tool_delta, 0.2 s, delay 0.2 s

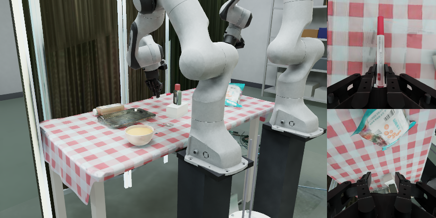R 339 235 1642, -38 84 -39, 48 -19 -86, 46. L -40 398 1523, 18 97 17, 69 0 -73, 14. Camera 468, 0 30 95, 100 0 0

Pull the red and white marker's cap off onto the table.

R436474529503503495501 L513507421497501508486
